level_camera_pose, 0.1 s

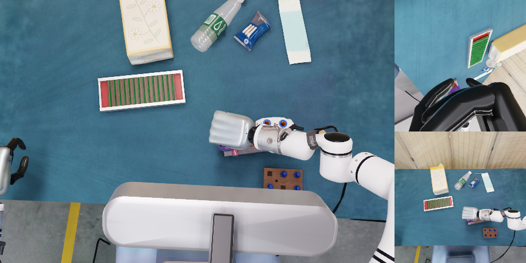R 85 993 166, 7 95 -29, -96 14 24, 11, tips -19 105 104, -41 118 136, -43 79 92, -54 79 74, -68 84 61. L -414 931 125, 62 67 40, -6 -47 88, 16, tips 28 98 114, 53 114 133, 49 78 87, 63 78 74, 72 83 55. Camera 1117, 0 98 19, 100 0 0
R521748291507595471404514524011t500500500i500500500m500500500r500500500l500500500 L396733281562567540494453588016t500500500i500500500m500500500r500500500l500500500

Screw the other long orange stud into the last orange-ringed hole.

R521748292502596473403509524000i500501500 L396733281562567540494453588018
